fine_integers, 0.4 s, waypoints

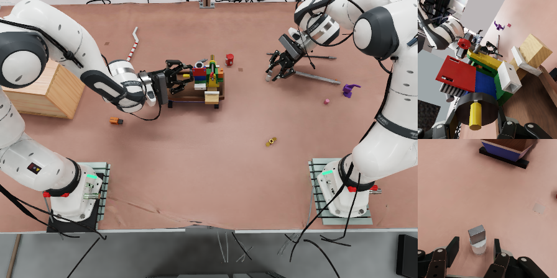R 491 -298 34, -32 62 -71, 90 44 -1, 51. L 417 74 160, 39 -90 -22, -50 -1 -86, 56. Camera -225 8 1027, 37 -1 -93, -2 -100 0
49068,-29751,3425,-12884,-20564,-5109,5108,41701,7437,15993,10428,-21769,19377,5632

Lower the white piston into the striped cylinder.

49258,-29558,3062,-12957,-20463,-5387,5146,41696,7432,15993,10440,-21780,19384,1635
